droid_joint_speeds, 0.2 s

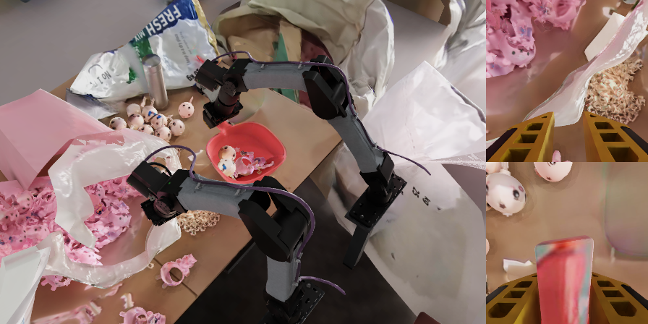R joints 14 130 110 -50 4 24, 508 -107 79, 34 1 -94, -18 -98 -7, 36. L joints 8 94 66 -37 11 22, 386 236 120, 45 -14 -88, -28 -96 1, 24. Camera -165 580 1137, 39 -46 -80, -77 -64 0

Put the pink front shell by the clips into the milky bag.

[0.01, 0.00, -0.01, 0.03, 0.01, 0.02, 0.38, -0.50, 0.03, 0.10, -0.22, -0.24, 0.47, 0.66]
